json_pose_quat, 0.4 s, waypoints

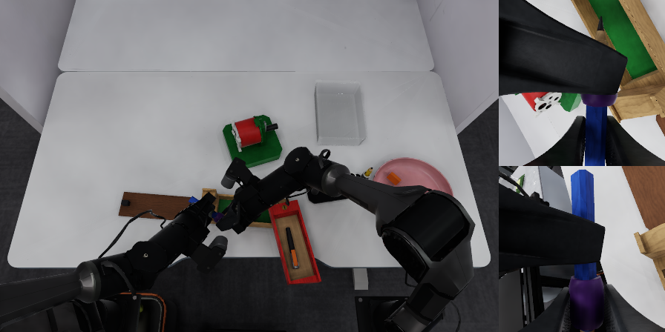R 196 53 136, -30 72 -62, 75 -22 -62, 23. L 215 90 151, 64 -35 -69, -46 54 -70, 13. Camera -4 -4 876, 41 0 -91, 0 -100 0
{"right": {"position": [0.196, 0.053, 0.136], "rotation": [0.432, -0.778, -0.453, -0.056], "gripper": 0.023}, "left": {"position": [0.215, 0.090, 0.151], "rotation": [0.245, -0.365, 0.843, -0.311], "gripper": 0.013}}

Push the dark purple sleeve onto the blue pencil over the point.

{"right": {"position": [0.197, 0.054, 0.136], "rotation": [0.436, -0.780, -0.446, -0.058], "gripper": 0.021}, "left": {"position": [0.216, 0.090, 0.151], "rotation": [0.246, -0.366, 0.842, -0.312], "gripper": 0.000}}
